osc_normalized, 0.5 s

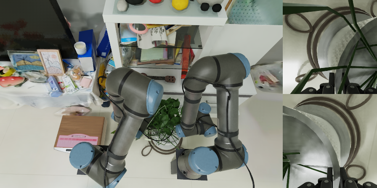R 252 -287 245, -15 23 -96, 7 -97 -24, 14. L 240 -88 247, -6 -25 -97, 7 -97 24, 15. Camera -87 2 1426, 47 2 -88, 4 -100 0

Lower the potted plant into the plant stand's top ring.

[0.002, 0.000, -0.039, 0.000, 0.000, 0.000, 1.00, -0.001, 0.000, -0.041, 0.000, 0.000, 0.000, 1.00]
